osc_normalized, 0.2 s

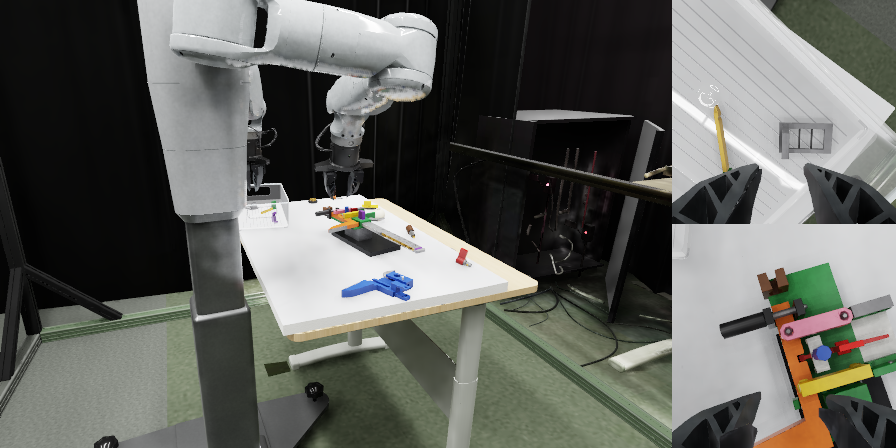R 324 143 130, 4 32 -95, 99 -10 1, 39. L 158 518 81, 0 -1 -100, -56 83 -1, 25. Camera -75 -883 422, 33 89 -32, 94 -35 0

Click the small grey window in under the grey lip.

[0.011, -0.004, 0.000, -0.006, -0.011, 0.003, -0.02, 0.003, -0.004, -0.032, 0.002, -0.002, -0.004, 0.40]
